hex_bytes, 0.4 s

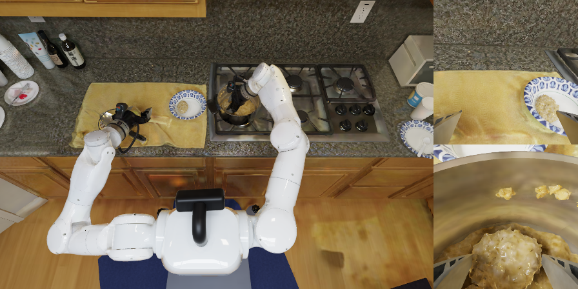R 60 998 772, -50 85 17, 28 -3 96, 58. L -322 891 677, 23 41 88, 97 -13 -19, 85. Camera 1075, 1 87 48, 100 -1 0

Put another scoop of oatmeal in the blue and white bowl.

7CE7FE8778087F27E7514800800800800800800000
